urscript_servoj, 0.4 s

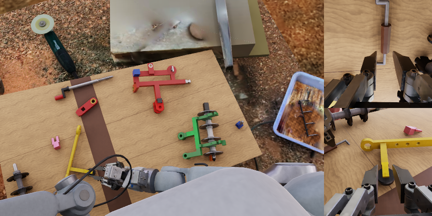R joints -58 69 -39 85 13 0 5, 298 191 156, 47 78 -41, 87 -50 3, 21. L joints -4 -39 101 -115 55 18 73, 248 321 151, 16 39 -90, -27 90 34, 22. Camera 101 9 1213, 30 -11 -95, -35 -94 0
servoj([-1.0077, 1.2028, -0.6822, 1.4777, 0.2307, -0.0014, 0.0790]) # right
rq_move(201) # right
servoj([-0.0699, -0.6853, 1.7631, -2.0020, 0.9628, 0.3198, 1.2777]) # left
rq_move(200) # left

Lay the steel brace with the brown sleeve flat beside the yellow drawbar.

rq_move(199) # right
servoj([-0.0648, -0.7028, 1.7878, -1.9616, 0.9509, 0.3281, 1.2400]) # left
rq_move(202) # left
